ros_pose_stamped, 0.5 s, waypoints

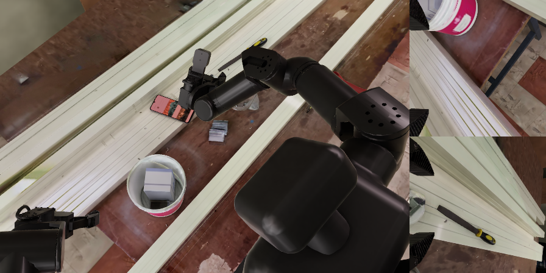R 552 -427 121, 25 -79 -56, -95 -30 0, 82. L 488 242 231, 25 -34 -91, 80 60 0, 105. Camera 86 177 1140, 28 -33 -90, -77 -64 0
right_pose: {position: {x: 0.5523, y: -0.4267, z: 0.1207}, orientation: {x: 0.713, y: -0.523, z: 0.377, w: 0.276}}
right_gripper: {position: 0.0820}
left_pose: {position: {x: 0.4879, y: 0.2422, z: 0.2311}, orientation: {x: 0.434, y: 0.875, z: -0.098, w: 0.193}}
left_gripper: {position: 0.1051}

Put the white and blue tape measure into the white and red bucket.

right_pose: {position: {x: 0.5510, y: -0.4315, z: 0.0596}, orientation: {x: 0.709, y: -0.520, z: 0.385, w: 0.281}}
right_gripper: {position: 0.0824}
left_pose: {position: {x: 0.4886, y: 0.2450, z: 0.2311}, orientation: {x: 0.433, y: 0.875, z: -0.097, w: 0.193}}
left_gripper: {position: 0.1052}
